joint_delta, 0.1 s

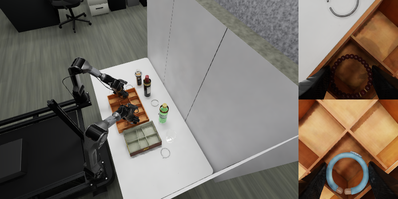R joints 39 112 -74 -1 45 -7, 315 -38 64, 16 17 -97, 73 -69 0, 61. L joints -30 101 -57 22 47 -86, 308 206 62, 16 18 -97, 69 -73 -2, 61. Camera 246 -579 1133, 20 52 -83, 93 -36 0

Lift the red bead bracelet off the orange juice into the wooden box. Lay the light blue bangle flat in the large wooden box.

R501512510500476502513 L501517514512470491512
